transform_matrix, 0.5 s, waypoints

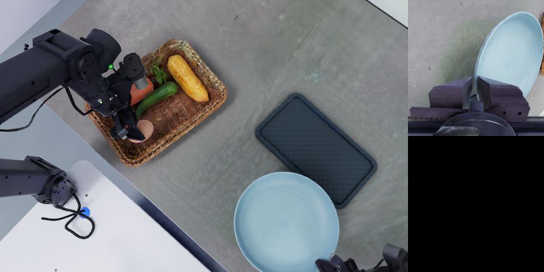R 245 -209 120, 7 56 -83, 13 82 56, 5. L 217 243 89, 4 -58 -81, 40 75 -52, 44. Camera 165 15 781, 19 15 -97, 65 -76 0
right matrix: -0.989 0.134 0.066 0.245 0.148 0.816 0.559 -0.209 0.021 0.563 -0.826 0.120; gripper: 0.005
left matrix: -0.915 0.401 0.041 0.217 0.304 0.753 -0.584 0.243 -0.265 -0.522 -0.811 0.089; gripper: 0.044

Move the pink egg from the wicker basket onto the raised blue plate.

right matrix: -0.989 0.133 0.067 0.246 0.147 0.816 0.559 -0.209 0.020 0.563 -0.826 0.119; gripper: 0.000
left matrix: -0.921 0.389 0.029 0.220 0.299 0.754 -0.585 0.193 -0.249 -0.530 -0.811 0.159; gripper: 0.000
